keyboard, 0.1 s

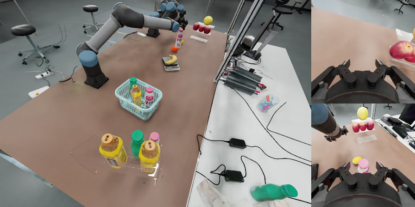R 300 537 1479, 52 71 47, 66 0 -75, 85. L 376 627 1794, 32 76 57, 94 -18 -28, 85. Camera 759, 5 78 63, 100 -7 0

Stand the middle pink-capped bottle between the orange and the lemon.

R> r2 L> x1
